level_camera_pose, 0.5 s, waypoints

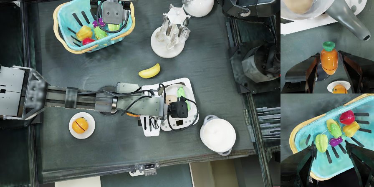R -97 531 324, -21 97 -16, -97 -22 -5, 56. L 12 640 24, -9 100 -2, 5 -2 -100, 34. Camera 712, 0 99 14, 100 0 0
R476633331479597484403478495056 L503660256491600498505498400034

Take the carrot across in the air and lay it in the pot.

R482628308493576435418533547056 L500642263496572569494569428000
